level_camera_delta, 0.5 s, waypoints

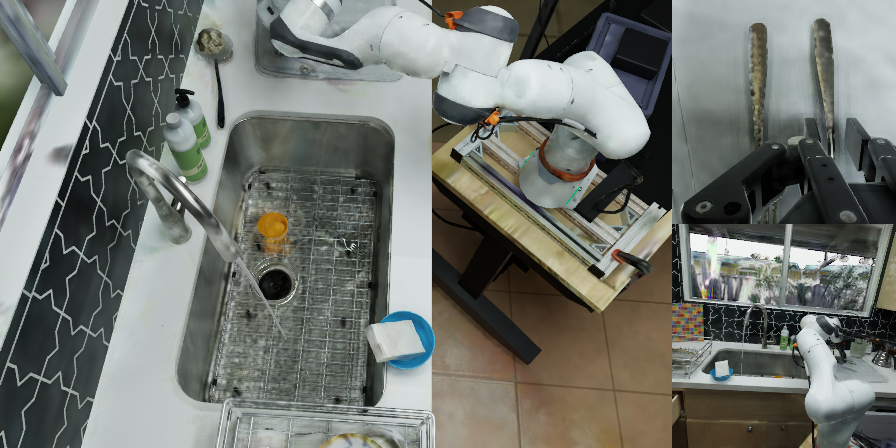R -91 1068 1151, 7 90 43, 98 1 -18, 26. Camera 1346, 0 89 46, 100 0 0

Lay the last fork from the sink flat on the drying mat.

R494461309498558500500
